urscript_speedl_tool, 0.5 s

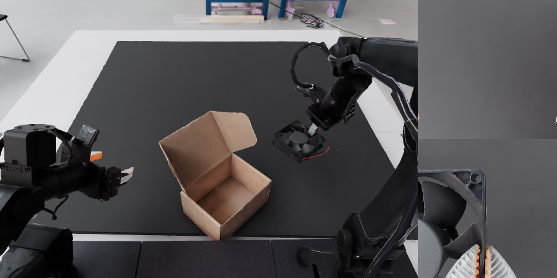R 257 485 531, -15 96 23, 80 -1 60, 4. L -211 466 408, 42 51 75, 87 0 -49, 86. Camera 624, -1 69 72, 100 1 0

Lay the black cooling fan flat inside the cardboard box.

speedl(in_tool([-0.046, -0.112, -0.016, 0.02, -0.01, -0.01]), a=5) # right
rq_move(255) # right
speedl(in_tool([-0.021, 0.047, -0.023, -0.23, -0.28, 0.02]), a=5) # left
rq_move(12) # left
